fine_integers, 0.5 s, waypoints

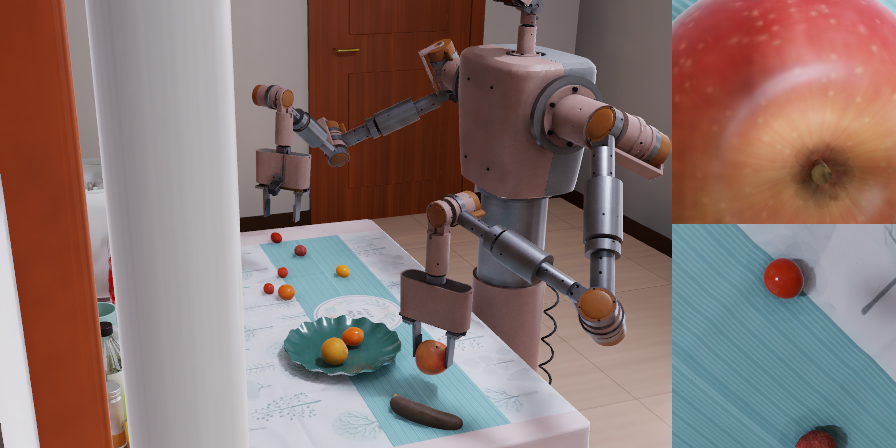R 502 -271 173, 7 7 -99, 71 -70 0, 78. L 364 357 79, 0 0 -100, -57 82 0, 63. Camera 989 1665 878, -29 -89 -35, -95 31 0
50224,-27054,17339,-28607,-11911,-1455,7800,36441,35737,7891,9347,-29978,34,6337

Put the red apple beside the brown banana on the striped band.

50187,-26830,17361,-28578,-11892,-1486,7768,35873,37681,3491,8157,-30312,-103,5666
